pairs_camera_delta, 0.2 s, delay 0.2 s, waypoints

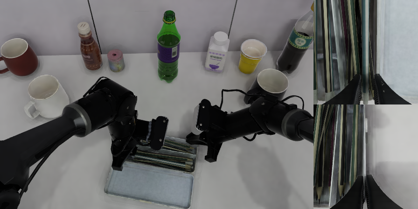R 89 89 753, -64 31 70, 19 -82 54, 2. L -64 116 711, 6 57 82, -20 81 -55, 13. Camera 713, -1 -55 -84

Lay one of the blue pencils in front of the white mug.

R: rotation rx=-0.4 ry=+0.3 rz=-0.3 grip=-1 | L: position x=+2 y=+2 z=+7 rotation rx=+0.4 ry=+0.8 rz=-0.5 grip=-1
